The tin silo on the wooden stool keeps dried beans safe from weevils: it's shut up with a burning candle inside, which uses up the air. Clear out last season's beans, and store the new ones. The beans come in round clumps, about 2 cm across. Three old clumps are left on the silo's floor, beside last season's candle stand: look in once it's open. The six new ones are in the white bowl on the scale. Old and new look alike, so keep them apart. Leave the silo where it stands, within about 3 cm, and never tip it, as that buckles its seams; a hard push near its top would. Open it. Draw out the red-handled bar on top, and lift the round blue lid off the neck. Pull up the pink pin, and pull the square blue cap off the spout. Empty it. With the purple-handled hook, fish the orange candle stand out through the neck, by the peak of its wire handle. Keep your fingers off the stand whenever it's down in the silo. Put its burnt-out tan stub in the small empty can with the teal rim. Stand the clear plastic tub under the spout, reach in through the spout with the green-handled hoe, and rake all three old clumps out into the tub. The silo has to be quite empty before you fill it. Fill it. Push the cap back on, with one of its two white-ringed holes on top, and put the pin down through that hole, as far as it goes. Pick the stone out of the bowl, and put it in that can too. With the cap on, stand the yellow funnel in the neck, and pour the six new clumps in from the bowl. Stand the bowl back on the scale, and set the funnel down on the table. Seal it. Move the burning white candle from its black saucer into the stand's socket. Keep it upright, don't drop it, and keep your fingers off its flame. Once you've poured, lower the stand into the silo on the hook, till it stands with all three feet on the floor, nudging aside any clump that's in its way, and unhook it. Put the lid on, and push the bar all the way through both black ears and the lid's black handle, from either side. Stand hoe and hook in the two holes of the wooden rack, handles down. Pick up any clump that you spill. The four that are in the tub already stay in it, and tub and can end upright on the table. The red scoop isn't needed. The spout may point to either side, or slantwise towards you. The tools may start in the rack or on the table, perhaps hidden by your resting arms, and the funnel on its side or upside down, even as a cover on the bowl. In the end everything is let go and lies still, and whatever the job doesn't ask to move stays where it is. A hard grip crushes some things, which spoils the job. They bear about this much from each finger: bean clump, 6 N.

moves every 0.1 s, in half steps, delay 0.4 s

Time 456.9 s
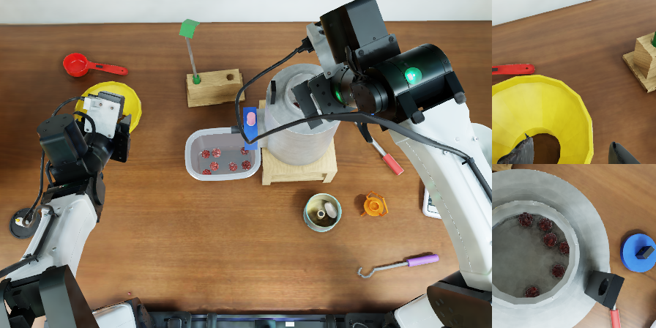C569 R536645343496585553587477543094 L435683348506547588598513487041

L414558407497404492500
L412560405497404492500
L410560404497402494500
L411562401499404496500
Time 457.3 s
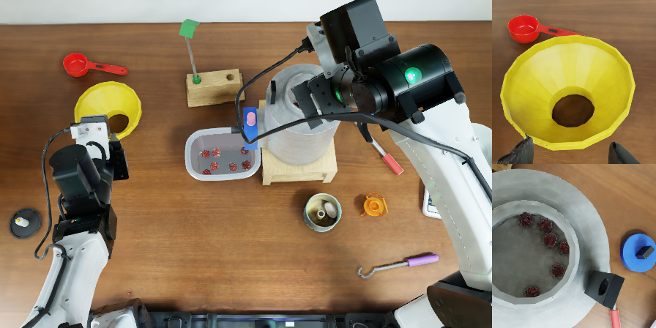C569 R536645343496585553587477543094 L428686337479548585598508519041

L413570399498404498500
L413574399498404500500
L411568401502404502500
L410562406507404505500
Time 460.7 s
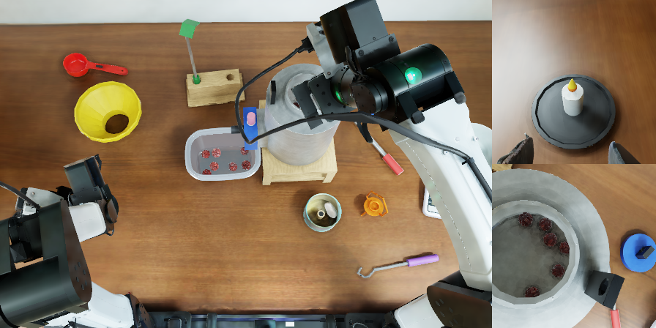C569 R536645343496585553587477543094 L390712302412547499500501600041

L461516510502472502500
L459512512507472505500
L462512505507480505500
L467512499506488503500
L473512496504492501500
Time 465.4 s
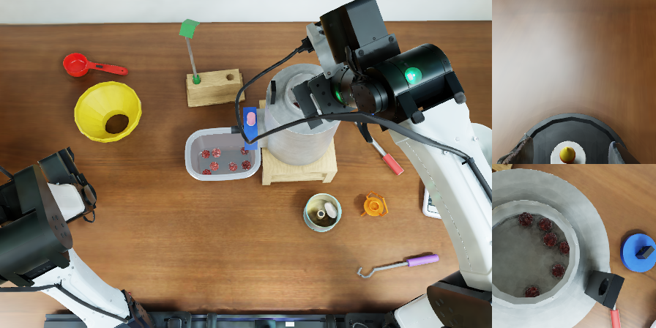C569 R536645343496585553587478543094 L376719302413547483482502598041

L498496500500500502486
L498496500502500502486
hold
hold
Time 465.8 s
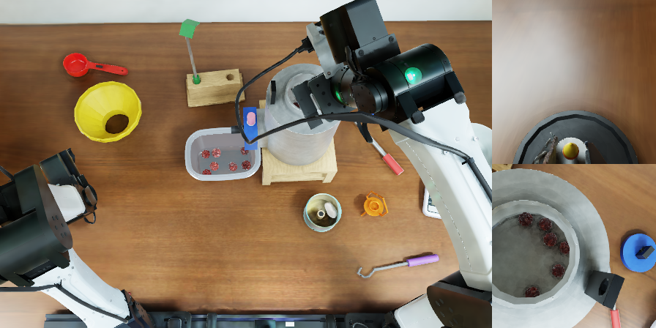C569 R536645343496585552587478543094 L376719302414547483482502598015

L500482498
L500466498
L500450500
L497436506505500503490
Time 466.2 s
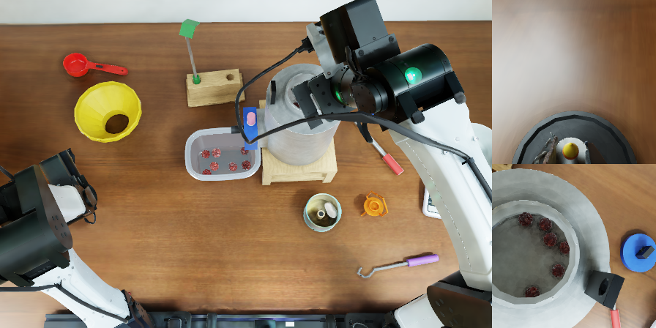C569 R536645343496585552587478543094 L376719302413547483482502598015

L499422510506512503490
L504412514506522503490
L523410509502536502490
L539420505496546501490
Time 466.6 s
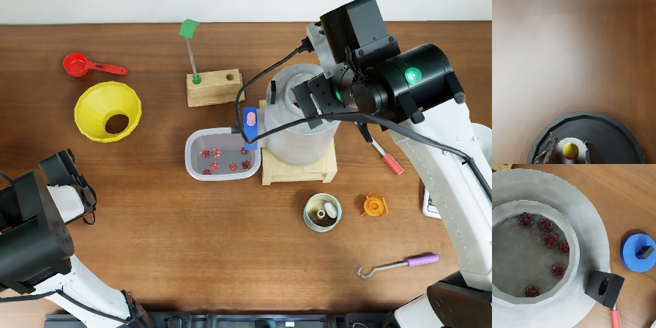C569 R536645343496585552587478543094 L377716300414548482482506598015

L555432506492552497490
L566438513490556497490
L577448517492558497490
L583454515494558497490
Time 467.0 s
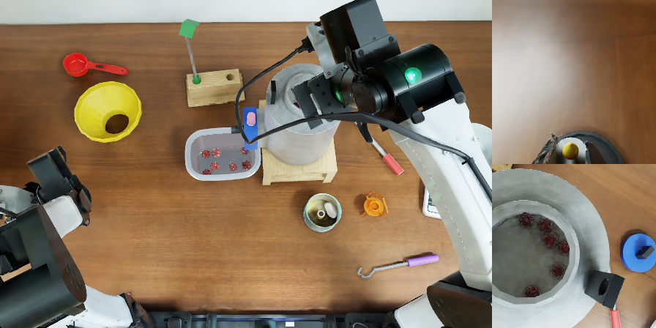C569 R536645343496585552587478543094 L380703300412547495495502600015

L559470514496542499490
L561472516496540499490
L572476512494542497490
L562476509498536498490
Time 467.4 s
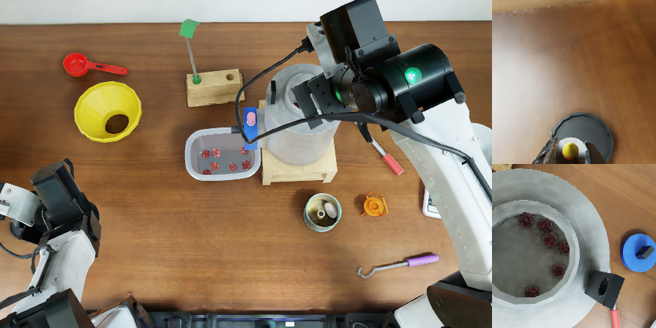C569 R536645343496585552587478543094 L391694300414549517523506597015

L562472513504536499490
L574478510498540498490
L566482507500536498490
L568476509504536497490
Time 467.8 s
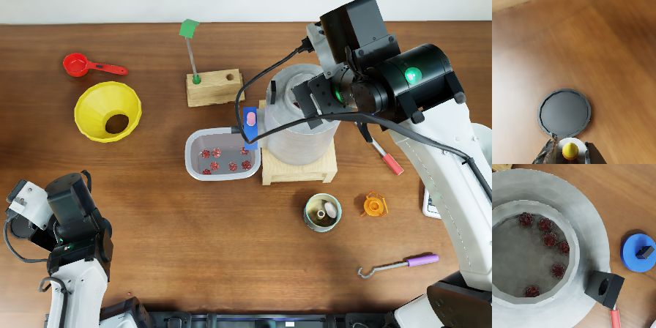C569 R536645343496585552587478543094 L401689301420550533542508590015

L576480508500538498490
L568480509502534498490
L570474510504532497490
L578470509506534497490
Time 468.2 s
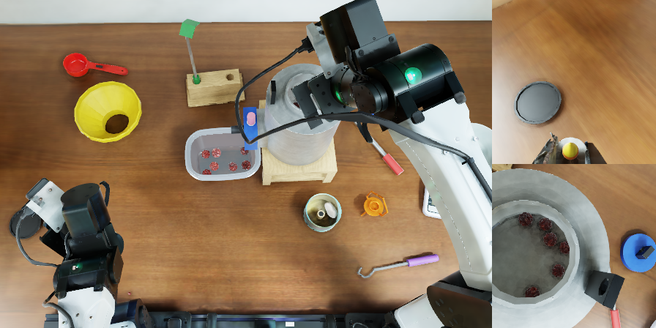C569 R536645343496585552587478543094 L411687301428552546558510581015

L568464511508528497490
L566450511516526496490
L572450510513526494490
L566452509515524494490
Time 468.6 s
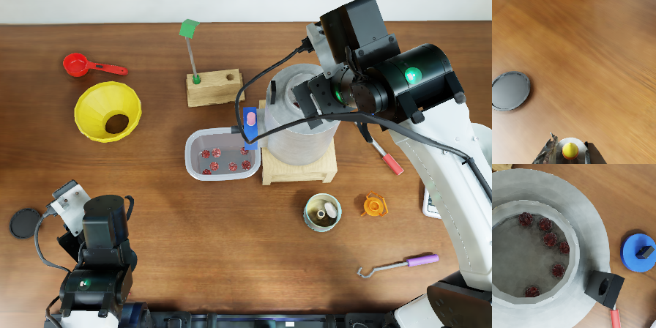C569 R536645343496585552587478543094 L424688301441556558576514564015

L566452511515522492490
L572456508513524492490
L568458507511522492490
L572462506511522490490
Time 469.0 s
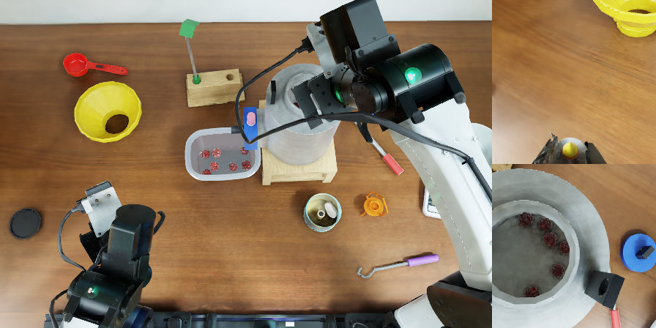C569 R536645343496585552587478543094 L437686302454557568587514547015

L576464508509524491490
L572466508509522491490
L574466506507522491490
L579468505507526491490
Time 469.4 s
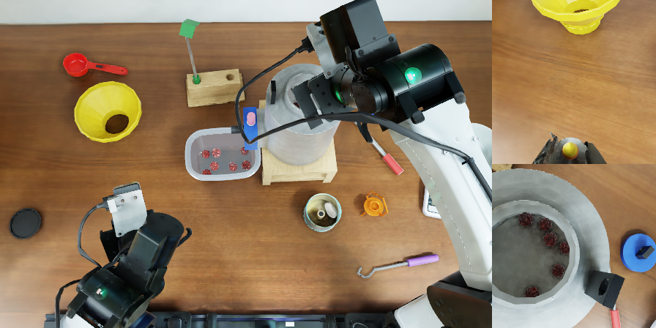C569 R536645343496585552587478543094 L449684302467557575594514531015

L578466507507524489490
L580468507507526489490
L588470508504528487490
L585474504505528489490
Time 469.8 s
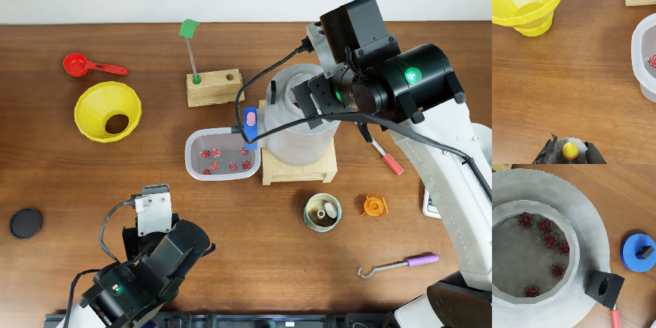C569 R536645343496585552587478543094 L462684302481559579598514514015

L589476504501532492490
L593478503501534492490
L589476502501534492490
L591480499499536494490
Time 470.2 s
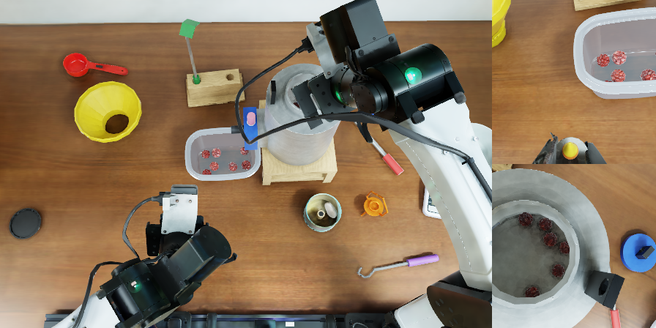C569 R536645343496585552587478543094 L474683303494558581599511499015

L597480499499536494490
L593480499499534494490
L595484499499536494490
L599484498499538492490
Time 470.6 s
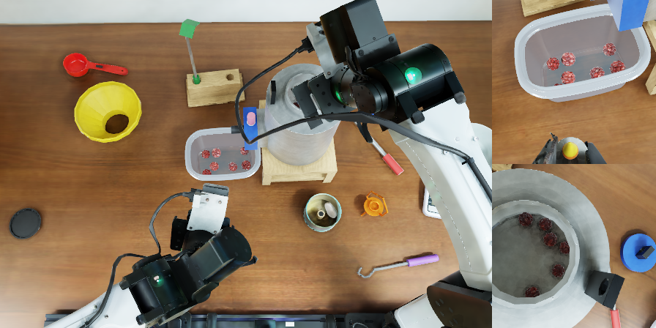C569 R536645343496585552587478543094 L486685303507560580598510483015

L594484497499536494490
L596486495497536494490
L602486496499538492490
L596486497499536492490
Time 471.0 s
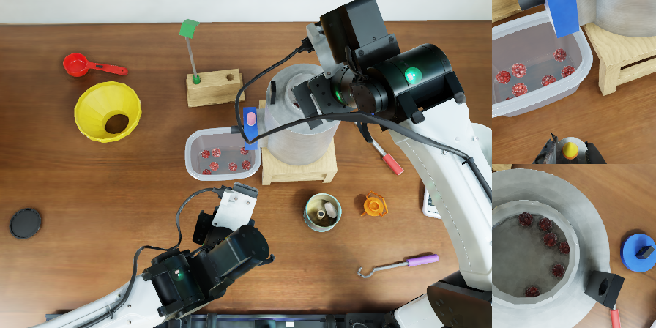C569 R536645343496585552587478543095 L499686304521561577594509468015

L596490495499536494490
L602492494497538494490
L598490494499536492490
L600494494499536492490
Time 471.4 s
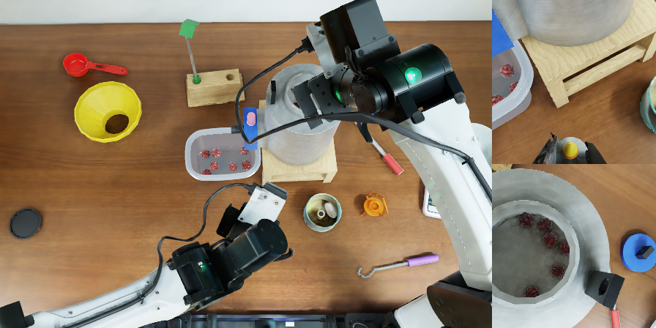C569 R536645343496585552587478543095 L512689304533562571588507453015

L602496494499536492490
L598496492499534492490
L598500492499534492490
L600504492499534492490
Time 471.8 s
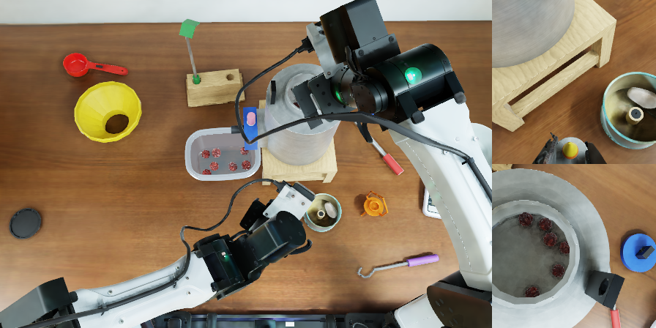C569 R536645343496585552587478543095 L524693305544563564580506440015

L594504493499532492490
L590510491499530494490
L586510492499528492490
L580508493499526492490
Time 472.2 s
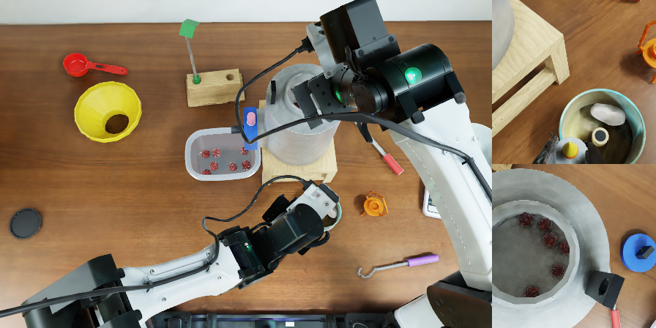C569 R536645343496585552587478543095 L536698306552564557571505430015

L568504493499522492490
L560498494501518492490
L552494495501514492490
L546494496501512492490
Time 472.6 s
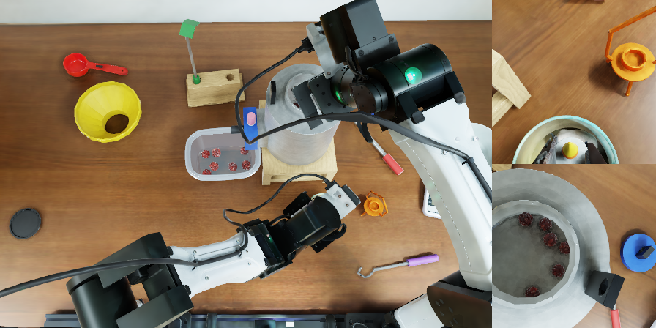C569 R536645343496585552587478543095 L546704306558565549562504422015

L542490496501510492490
L542488496501510492490
L540486496501510492490
L540488496501510492490
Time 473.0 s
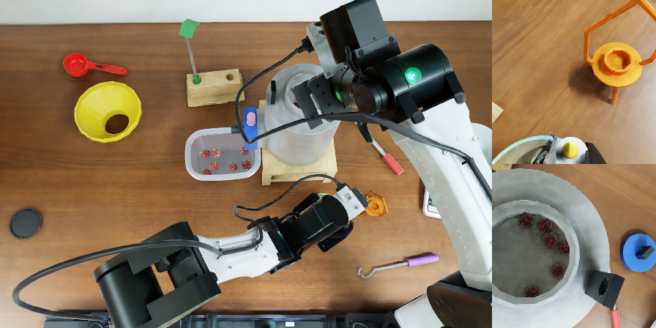C569 R536645343496585552587478543095 L550709306560565546558503419015

L538492495501508492490
L533490493499508494490
L527490492499506494490
L525488492499506494490
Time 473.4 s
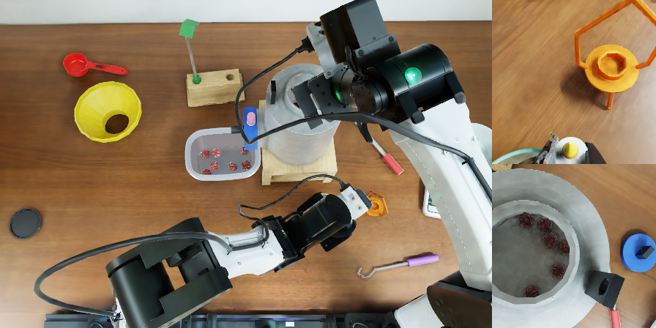C569 R536645343496585552587478543095 L553710306562565545556503417015

L523488491499506496490
L523488491499506496490
L523488491499506496490
L523488491499506496490
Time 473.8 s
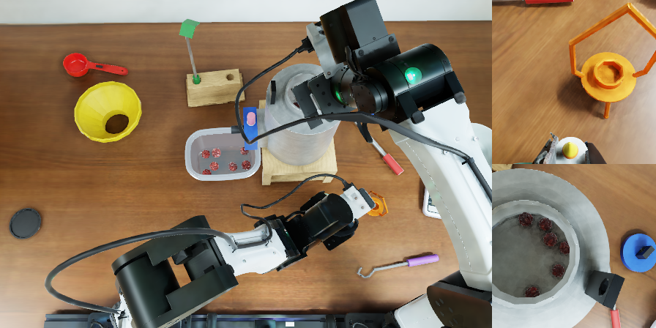C569 R536645343496585552587478543095 L554710307563564544556503417015

L523488491499506496490
L523488491499506496490
L519486493499504496490
L514486498
L506492499
L504496499
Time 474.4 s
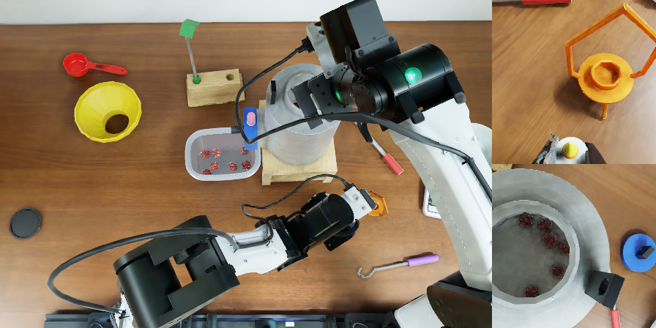C569 R536645343496585552587478543095 L555710306564564543555502416015

L504496499
L502496500
L504496499
L504496499
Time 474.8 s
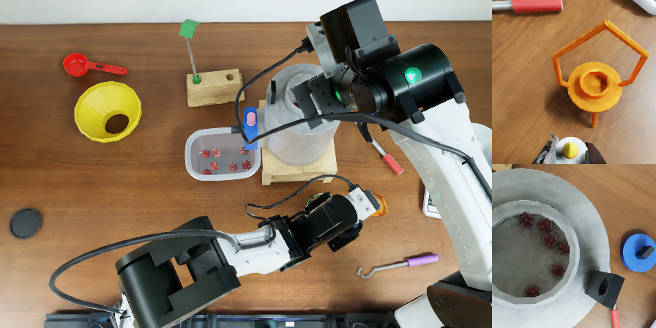C569 R536645343496585552587478543095 L557709306565563543554502416015

L504494499
L504494499
L502496500
L504494499
L504496499
L504494499
L502494502
L502494502
L519494503
L533492507
L546492510499500496490
L544490510
L529494508
L525494507
L523496507
L525496509499496496490
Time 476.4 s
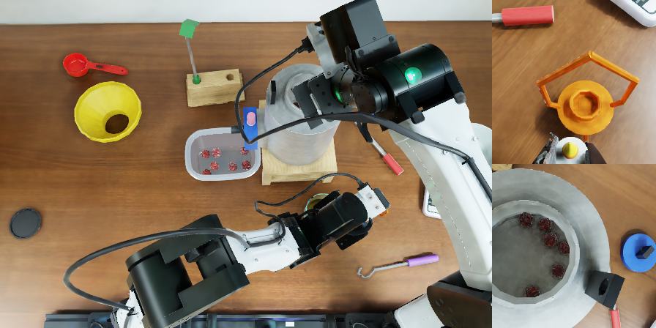C569 R536645343496585552587478543095 L563709307565563542553502415015

L519496507
L515500508
L513502508
L514504510
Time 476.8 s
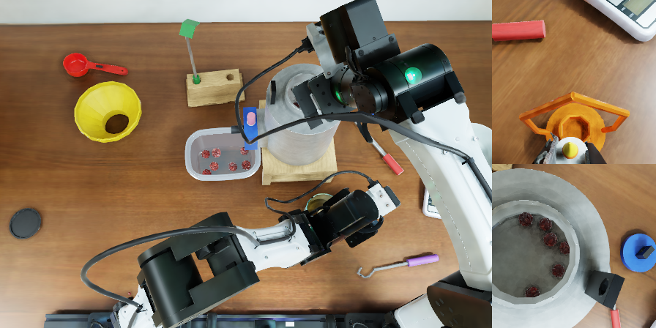C569 R536645343496585552587478543095 L567709308566563542552502415015

L514506510
L511500509
L507494507499496496490
L505490507501496496490
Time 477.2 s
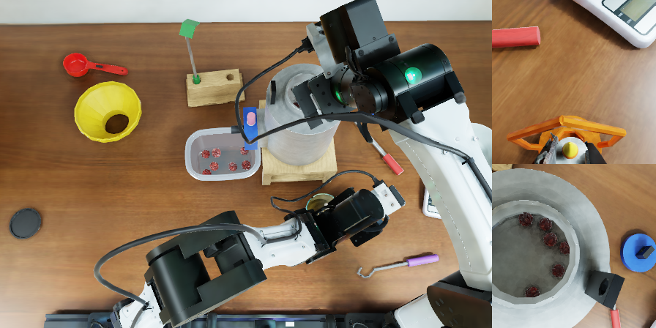C569 R536645343496585552587478543095 L569710308566563541552502414015

L505490507501496496490
L505490507501494496490
L505490507501496496490
L505490505499496496490
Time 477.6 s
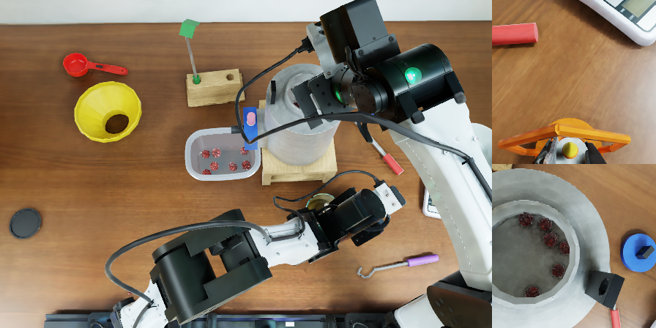C569 R536645343496585552587478543095 L570711308566563541552502414015

L505490505499496496490
L505490505501496496490
L505490507501496496490
L505492505499496496490
L505490505499496496490
L505490507499496496490
L505492507501496496490
L503492506501494496490
L503494506499494496490
L503494506
L503494506
L503494506
L503494506
L503494506
L503494506
L503494506
L501496506
L501496504
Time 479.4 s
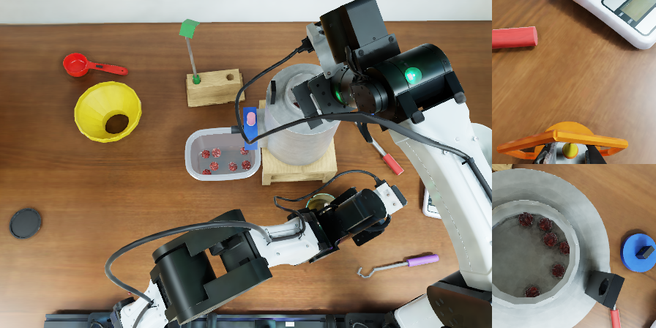C569 R536645343496585552587478543095 L570711308566563541552501415015

hold
hold
hold
L500500502
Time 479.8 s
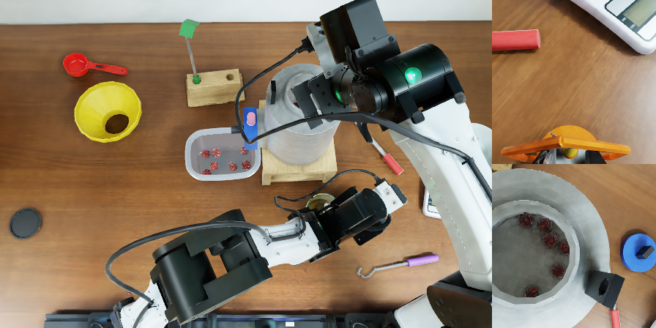C569 R536645343496585552587478543095 L570711309566562542554500416015

L501502504504500497490
L503504506
L501512504
L498516502
L501512504
L503506506
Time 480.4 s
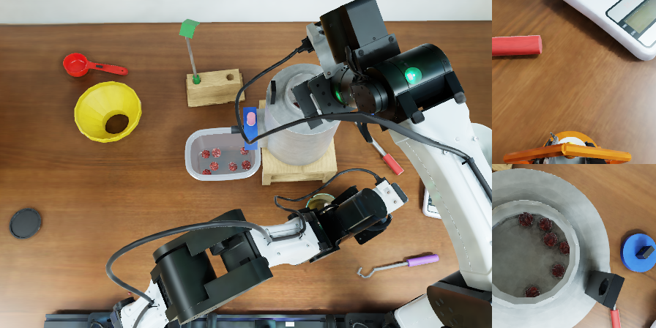C569 R536645343496585552587478543095 L571710310567560543554500416015

L505504505
L503504506
L501508504
L498508502
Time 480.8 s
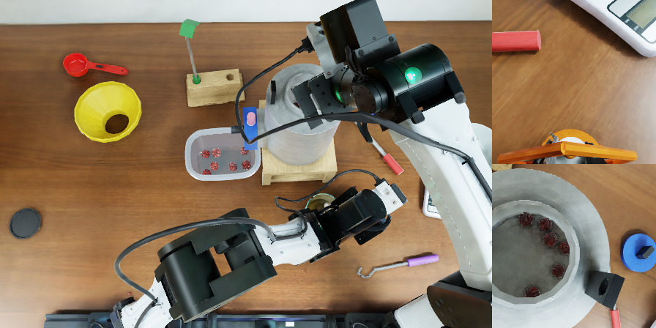C569 R536645343496585552587478543095 L571712310567561543554500416015

L496510503
L496508501
L494508501
L494508501
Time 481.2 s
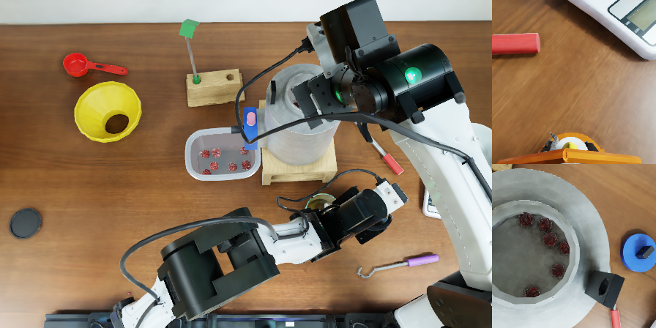C569 R536645343496585552587478543095 L572713310567560543554500416015

L494508501
L494508501
L494508501
L494508501
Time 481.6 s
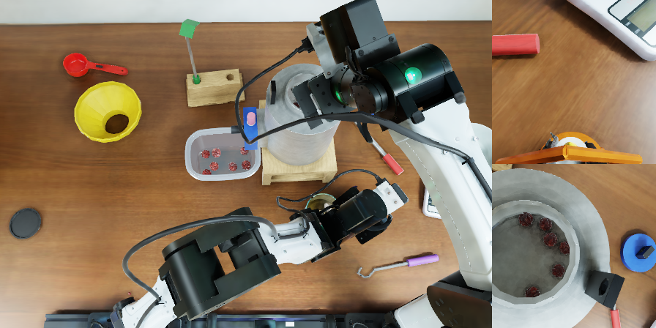C569 R536645343496585552587478543095 L572713310567560543554500416015

L494506501
L494506501
L494506501
L494506501
L494506501
L494506501
L494506501
L494506501
L494506501
L494506499
L496506499
L495506497
L495506497
L496506499
L496506499
L496506499
L496506499
L496506499
L495504497
L495502497
L498500498498500502514
L498500498498500502507
L498498498500500502505
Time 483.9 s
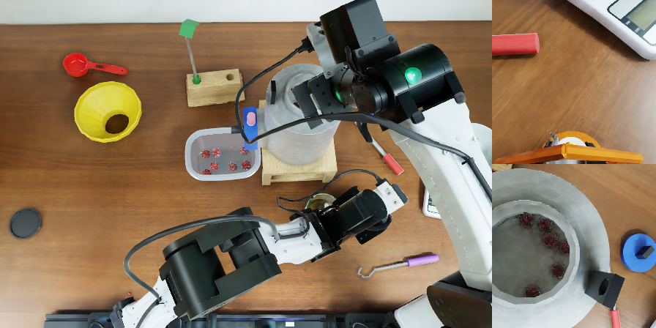C569 R536645343496585552587478543095 L572713310567560543554501416015

hold
hold
hold
hold
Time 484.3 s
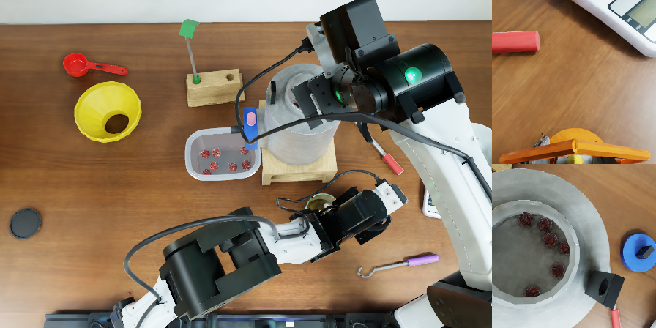C569 R536645343496585552587478543095 L572713310567560543554501416022

R525494478493518507500
R550490457486536514500
R575502433481556521500 L491494495
R594508422482570529500 L484488490
R602530409480578531500 L476484487
R600550407478578529500 L473480484
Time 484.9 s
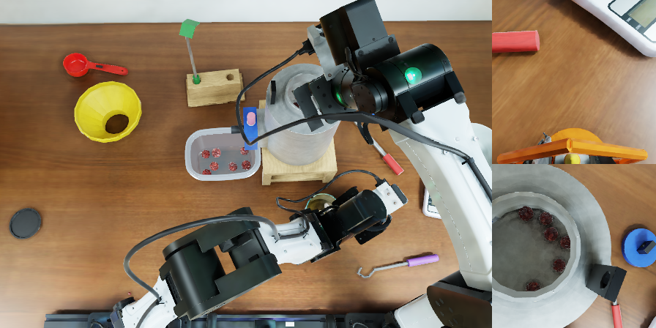C569 R538648339498589546589481541095 L572713310567560543554501416022

R592568408474576530460 L469470478
R588576409472576530460 L464462473
R585580411474574530468 L457450466501500494500
R579580412476572528486 L457438464503500492500
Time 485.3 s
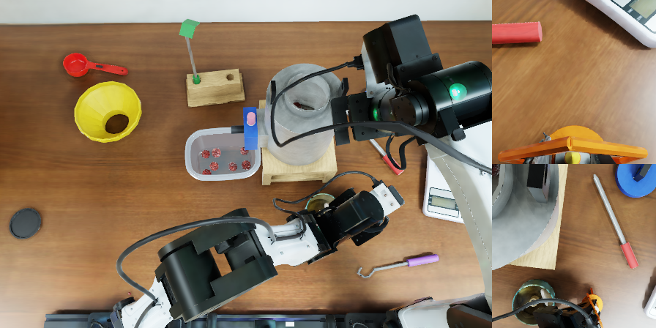C569 R555652327503593536600494507095 L568713309565562543554502416022

R575582417476570528493 L478444473503500490500
R572584421478568527500 L498456484503500490500
R570590424478568527500 L507472493501500492500
R566592424478566527500 L507478493501500492500
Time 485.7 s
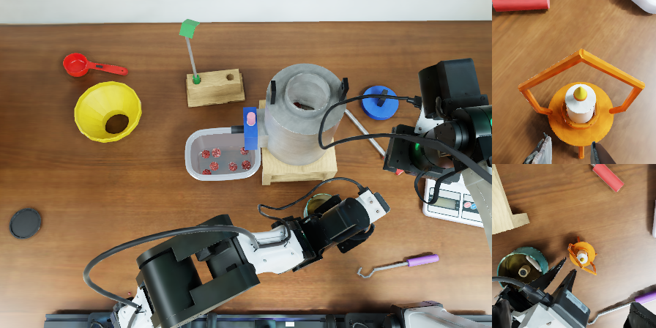C569 R571666312502598519594505467043 L559711304563564543554503416022

R560596427477566525500 L507476493501500492500
R557598429477564525500 L507476493501500492500
R549608433475564526500 L509474495501500492500
R545616433472564528500 L509472495501500490500
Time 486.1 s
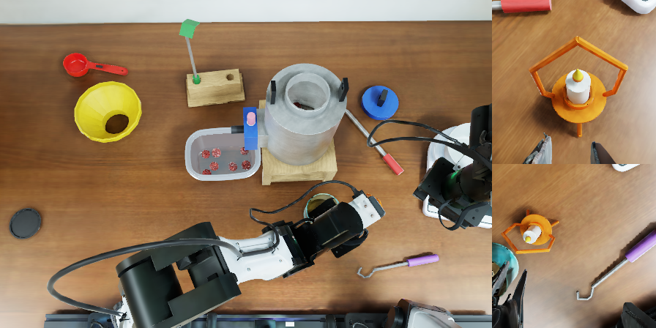C569 R585681299493600505573508432042 L558709303564563543554503416022

R524608444473556526500 L509472495501500490500
R510594456479548521500 L509472495501500490500
R496556474486532514500 L511472494501500490500
R492528483491518509500 L511472494501500490500
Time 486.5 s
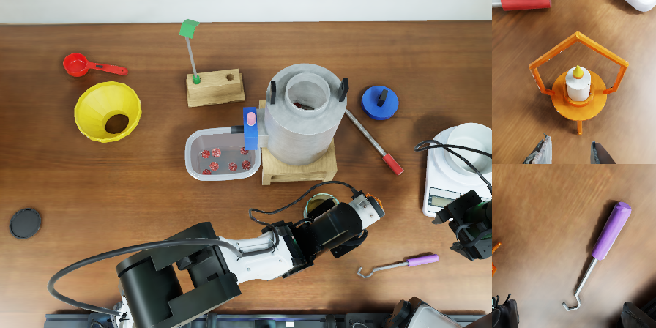C569 R596698288481598497542505409042 L558709303564564543554503416022

R493510491497510505500 L509474495501500492500
R495508491498506502500 L510476497501500492500
R495508491498506502500 L510476497501500492500
R495508491498506502500 L510476497501500492500
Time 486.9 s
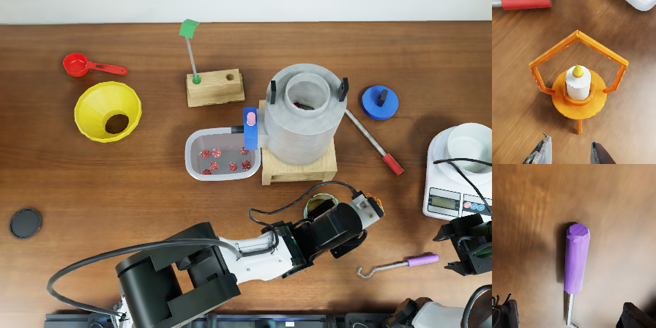C569 R598709283472596493524500403042 L557709303564564543554503416022

R495506491498504502500 L510476497501500492500
R495506491 L510476497501500492500
R495506493 L508480497501500492500
R495506493 L506488497
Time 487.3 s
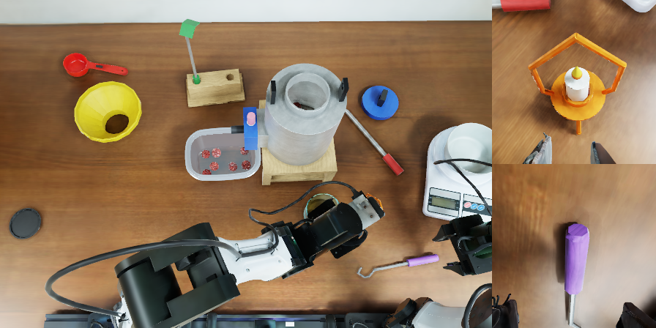C569 R598709283472596493523500403042 L557709303564563543554503416022

R495506493
R495506493
R495506493
R495506493
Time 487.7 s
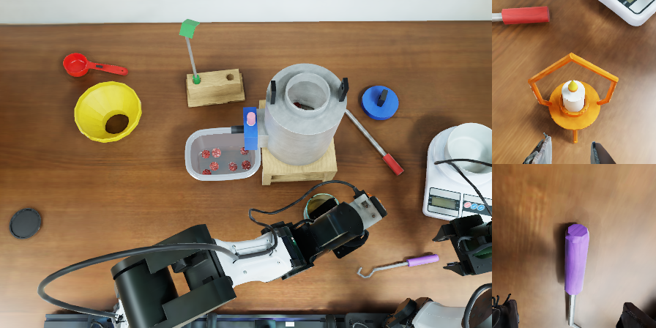C569 R598709283472596493523500403042 L559706302566561544554502416022

R497504494
hold
hold
hold
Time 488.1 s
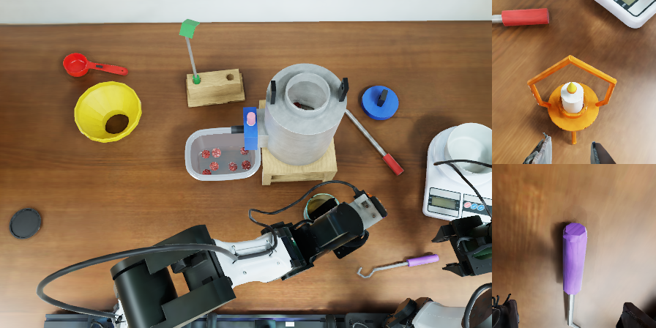C569 R597710283471596493522499403042 L559706302566561544554501416022

R494516499
R490532497500504500500
R483540496
R481536495
R483530494
